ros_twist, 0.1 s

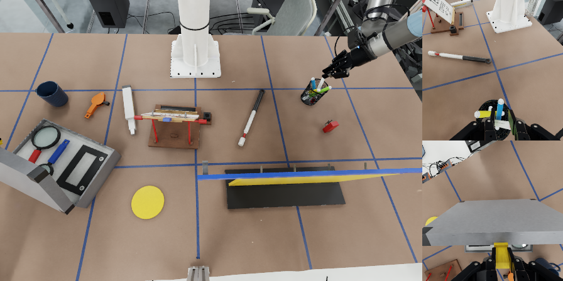R 602 -538 315, -3 2 -100, -46 -89 0, 25. L 254 572 164, -16 -46 -87, -95 32 0, 30. Camera 849 3 804, -41 7 -91, 6 100 5

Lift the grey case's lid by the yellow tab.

right_twist: {linear: {x: 0.132, y: -0.066, z: 0.018}, angular: {x: 0.20, y: 0.40, z: 0.00}}
right_gripper: {position: 0.000}
left_twist: {linear: {x: 0.000, y: 0.000, z: 0.000}, angular: {x: 0.00, y: 0.00, z: 0.00}}
left_gripper: {position: 0.030}
